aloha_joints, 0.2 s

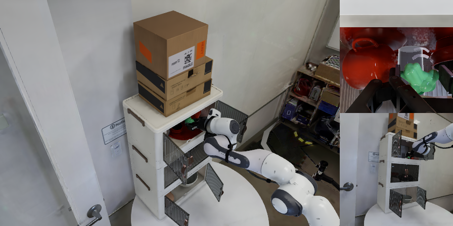R joints -10 45 2 -61 11 165 -14, 937 -156 613, 87 -8 -48, 9 100 0, 58. Camera 205 764 1664, 54 -55 -64, -71 -70 0
[-0.182, 0.780, 0.034, -1.065, 0.199, 2.882, -0.239, 0.65]

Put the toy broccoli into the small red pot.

[-0.165, 0.807, 0.058, -1.052, 0.198, 3.016, -0.249, 0.21]
